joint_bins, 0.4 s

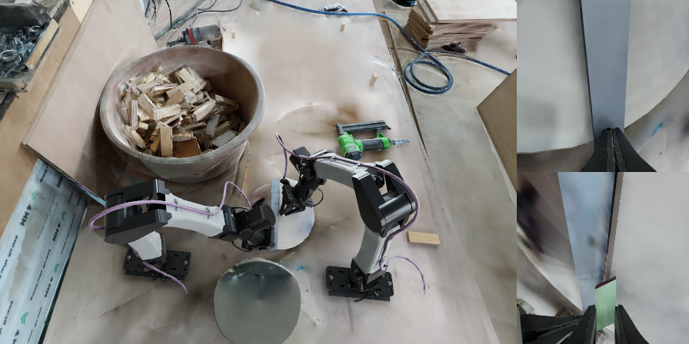R joints 33 108 63 -51 -35 20, 193 -71 45, -39 43 -81, 9 -86 -50, 12. L joints -72 93 38 -2 11 -74, 84 -36 31, -1 -57 -82, -1 -82 57, 0. Camera -159 4 937, 49 2 -87, 9 -100 2

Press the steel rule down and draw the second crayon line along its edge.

139 117 113 132 129 129 0 128 128 128 128 128 128 0
